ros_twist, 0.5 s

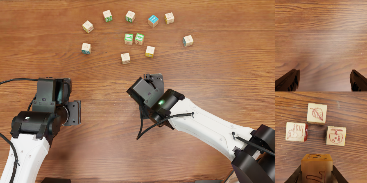R 275 -29 80, 36 3 -93, 9 -100 0, 29. L 250 233 140, 40 0 -92, 1 -100 0, 55. Camera 29 28 909, 33 -1 -94, -2 -100 0

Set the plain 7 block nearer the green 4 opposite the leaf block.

right_twist: {linear: {x: 0.000, y: 0.005, z: -0.032}, angular: {x: -0.01, y: 0.00, z: 0.00}}
right_gripper: {position: 0.018}
left_twist: {linear: {x: 0.000, y: 0.000, z: 0.000}, angular: {x: 0.00, y: 0.00, z: 0.00}}
left_gripper: {position: 0.056}
